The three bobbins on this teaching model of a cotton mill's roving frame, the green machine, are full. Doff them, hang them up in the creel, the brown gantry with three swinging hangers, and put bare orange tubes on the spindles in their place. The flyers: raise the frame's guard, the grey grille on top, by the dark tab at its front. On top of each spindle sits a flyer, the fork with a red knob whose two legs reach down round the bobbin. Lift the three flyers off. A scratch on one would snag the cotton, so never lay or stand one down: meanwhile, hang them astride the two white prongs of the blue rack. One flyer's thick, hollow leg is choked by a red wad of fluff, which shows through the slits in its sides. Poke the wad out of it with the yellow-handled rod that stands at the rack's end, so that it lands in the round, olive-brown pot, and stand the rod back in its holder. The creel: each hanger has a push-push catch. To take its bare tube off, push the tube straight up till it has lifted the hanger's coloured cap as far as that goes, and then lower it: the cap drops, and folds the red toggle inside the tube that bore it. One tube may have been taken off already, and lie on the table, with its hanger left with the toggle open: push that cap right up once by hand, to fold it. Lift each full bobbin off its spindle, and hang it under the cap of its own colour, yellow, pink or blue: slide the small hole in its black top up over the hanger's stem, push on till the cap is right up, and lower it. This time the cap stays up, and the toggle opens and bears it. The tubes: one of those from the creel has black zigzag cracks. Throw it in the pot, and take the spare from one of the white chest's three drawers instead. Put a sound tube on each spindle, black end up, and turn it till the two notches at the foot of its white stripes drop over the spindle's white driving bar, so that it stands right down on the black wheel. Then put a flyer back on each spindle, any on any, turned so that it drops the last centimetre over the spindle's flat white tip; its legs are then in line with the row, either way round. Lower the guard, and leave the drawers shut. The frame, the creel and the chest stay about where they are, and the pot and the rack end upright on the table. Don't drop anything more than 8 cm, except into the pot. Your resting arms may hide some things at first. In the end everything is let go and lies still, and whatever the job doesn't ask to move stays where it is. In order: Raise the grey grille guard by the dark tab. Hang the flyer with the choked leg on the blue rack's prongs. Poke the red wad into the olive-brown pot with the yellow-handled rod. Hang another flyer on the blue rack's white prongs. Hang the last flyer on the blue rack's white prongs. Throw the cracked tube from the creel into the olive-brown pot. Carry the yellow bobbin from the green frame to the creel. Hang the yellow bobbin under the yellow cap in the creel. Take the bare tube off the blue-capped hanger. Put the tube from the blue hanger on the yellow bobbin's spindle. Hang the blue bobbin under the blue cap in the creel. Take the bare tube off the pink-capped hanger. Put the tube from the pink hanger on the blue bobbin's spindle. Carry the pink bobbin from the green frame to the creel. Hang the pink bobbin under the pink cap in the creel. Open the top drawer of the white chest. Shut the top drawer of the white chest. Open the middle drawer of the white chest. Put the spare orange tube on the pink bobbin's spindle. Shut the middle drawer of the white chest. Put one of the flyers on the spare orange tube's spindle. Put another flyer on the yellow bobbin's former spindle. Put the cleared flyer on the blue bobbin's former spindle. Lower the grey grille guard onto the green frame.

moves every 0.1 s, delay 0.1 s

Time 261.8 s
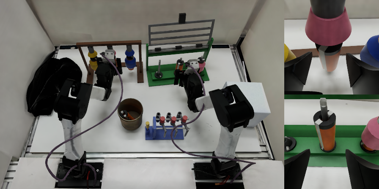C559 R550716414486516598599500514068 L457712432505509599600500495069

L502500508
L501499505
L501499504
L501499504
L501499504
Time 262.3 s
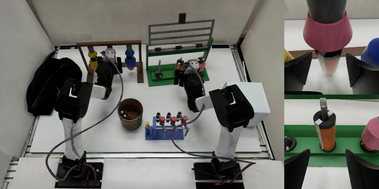C559 R550716414486516598599500514068 L457712433505510599600500495069

L501499503
L501500501500500500460
L501501500499500500460
L501500500500500500460
L501500500500500500463
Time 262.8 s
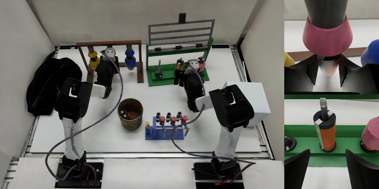C559 R550716414486516598599500514068 L457712433506510599600500494038

L501500500500500500464
L501500500500500500464
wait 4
L501495499499499499490
L501491498
L501485497498499498490
L500479496497499498490
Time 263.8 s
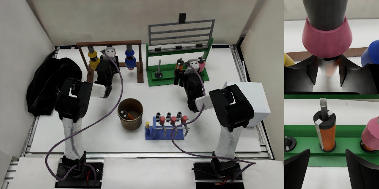C559 R550716414486516598599500514068 L457712434506511599600500494038

L499474496498499498490
L500469497
L500465498502499497490
L501462499503499497490
L500465499504499497490
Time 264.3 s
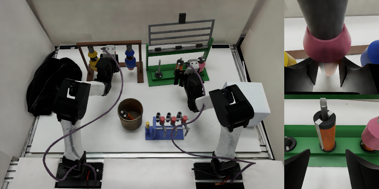C559 R550716414486516598599500514068 L457710433505517598600501494038

L500468499505499497490
L500472499505499496490
L500474499505499496490
L500474499505499496490
L500473500505499496490
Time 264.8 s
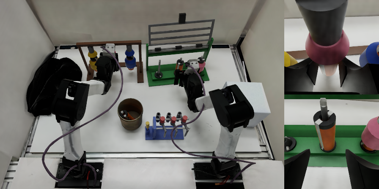C559 R550716414486516598599500514068 L457709433505518598600501494038

L501474500505499497490
L500480500504500498490
L500487501504500499490
L500489502504500499490
L501490502504500499490
